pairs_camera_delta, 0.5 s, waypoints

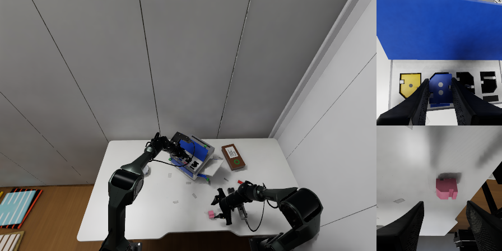R 136 428 863, -52 62 59, 14 74 -66, 57. L -35 156 982, 43 33 84, 78 34 -53, 27. Camera 985, 2 -67 -74

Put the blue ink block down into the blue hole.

R: position x=+2 y=+2 z=+1 rotation rx=-0.2 ry=+0.5 rz=-0.3 grip=+1 | L: position x=+2 y=+3 z=+1 rotation rx=+0.5 ry=+0.1 rz=+0.4 grip=-10
